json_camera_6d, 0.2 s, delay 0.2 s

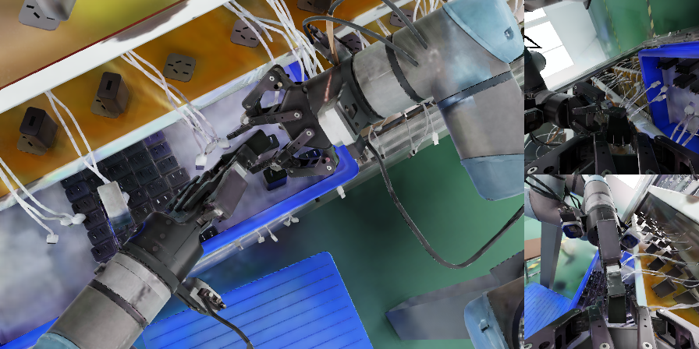R -17 -33 735, -77 35 54, -54 -80 -25, 44. L -30 -18 724, 56 -72 41, -51 9 86, 36. Camera 753, 0 -27 -96
{"right": {"position": [-0.017, -0.033, 0.735], "rotation": [-0.344, 0.479, -0.807, -0.543, -0.803, -0.245], "gripper": 0.044}, "left": {"position": [-0.030, -0.018, 0.724], "rotation": [0.652, 0.687, 0.320, -0.511, 0.086, 0.855], "gripper": 0.036}}

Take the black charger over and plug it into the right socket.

{"right": {"position": [-0.017, -0.033, 0.736], "rotation": [-0.346, 0.480, -0.806, -0.543, -0.803, -0.246], "gripper": 0.010}, "left": {"position": [-0.030, -0.018, 0.724], "rotation": [0.652, 0.687, 0.320, -0.511, 0.087, 0.855], "gripper": 0.015}}
